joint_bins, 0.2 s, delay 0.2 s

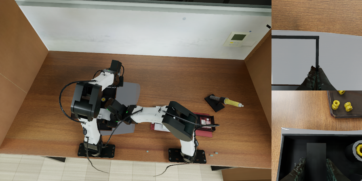R joints 67 110 68 -5 -13 -21, 155 222 90, 5 69 -73, 100 2 9, 23. L joints -11 106 70 -28 -6 -10, 425 184 77, 44 1 -90, 2 -100 -1, 3. Camera -145 38 925, 52 1 -85, 5 -100 2

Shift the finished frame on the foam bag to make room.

126 134 124 137 127 127 0 128 135 125 138 128 128 0
